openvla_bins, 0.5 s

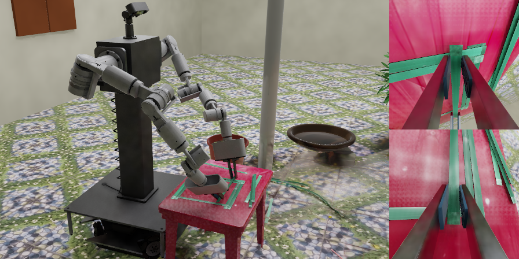R 111 299 1719, 45 49 75, 89 -16 -43, 14. L 194 232 1917, 17 99 -2, 89 -16 -43, 14. Camera 898, 0 -94 -34

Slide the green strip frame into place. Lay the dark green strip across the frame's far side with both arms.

130 130 124 127 126 126 26 128 129 125 125 127 127 25
